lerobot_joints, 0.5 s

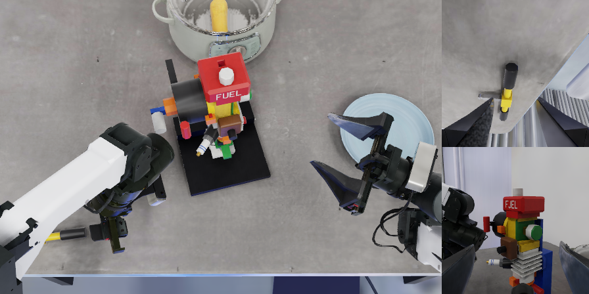R joints -2 78 22 92 -65 31, 280 -159 270, 42 88 21, 91 -42 -2, 79. L joints -34 98 71 -84 -21 35, 217 230 96, -11 48 -87, -97 -26 -3, 41. Camera 2 6 878, 41 -1 -91, -2 -100 0
{"right_j1.pos": -2.4, "right_j2.pos": 78.4, "right_j3.pos": 21.7, "right_j4.pos": 91.8, "right_j5.pos": -64.7, "right_j6.pos": 31.4, "right_grip.pos": 89, "left_j1.pos": -34.4, "left_j2.pos": 98.4, "left_j3.pos": 71.4, "left_j4.pos": -83.7, "left_j5.pos": -20.8, "left_j6.pos": 35.1, "left_grip.pos": 47}

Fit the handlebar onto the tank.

{"right_j1.pos": -2.4, "right_j2.pos": 78.4, "right_j3.pos": 21.7, "right_j4.pos": 91.8, "right_j5.pos": -64.7, "right_j6.pos": 31.4, "right_grip.pos": 91, "left_j1.pos": -35.9, "left_j2.pos": 104.2, "left_j3.pos": 57.6, "left_j4.pos": -72.5, "left_j5.pos": -34.7, "left_j6.pos": 34.8, "left_grip.pos": 45}
